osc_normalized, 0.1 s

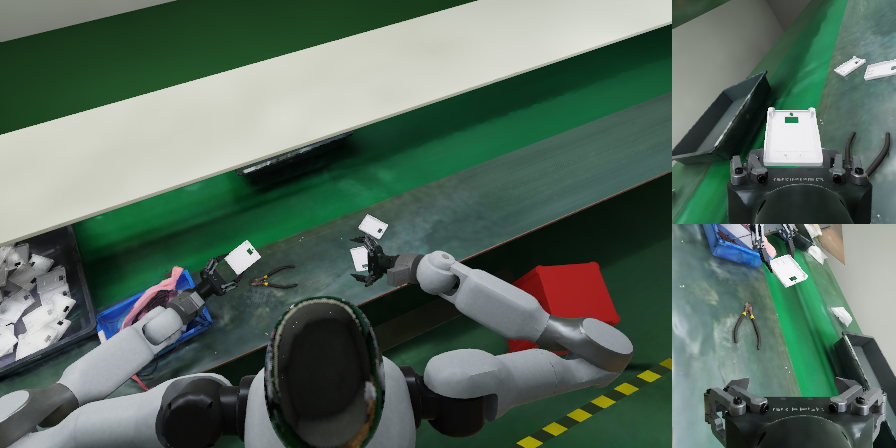R 420 -77 220, 48 67 -57, 77 0 64, 101. L 452 265 164, 77 -50 -40, -64 -56 -52, 67. Camera -89 -10 1281, 51 -3 -86, -6 -100 0

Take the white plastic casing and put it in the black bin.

[0.000, 0.000, 0.000, 0.000, 0.000, 0.000, -1.00, -0.003, 0.082, 0.002, -0.032, 0.012, 0.068, 0.47]
